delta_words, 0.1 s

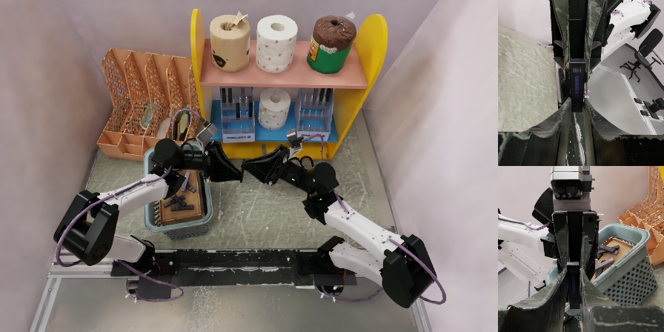R 16 636 384, -90 -27 35, 17 53 83, 12. L -9 668 369, 98 -13 -12, -17 -53 -83, 13. Camera 951, 3 86 51, 100 -3 0

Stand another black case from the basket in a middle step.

R left 1 near 2 ccw 1 close 9 L right 0 close 13
